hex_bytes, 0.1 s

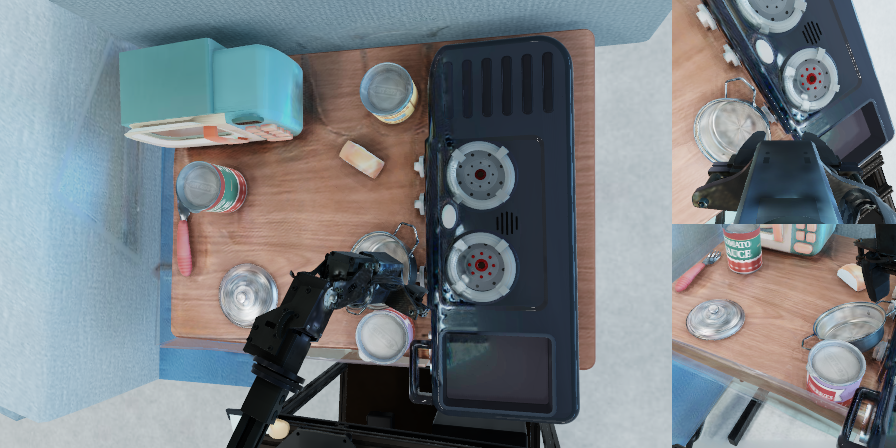R -109 631 -58, 32 95 -5, 83 -30 -47, 32. Camera 749, -28 96 2, 96 28 0

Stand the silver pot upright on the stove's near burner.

7BE7D486478B7EA89E58D
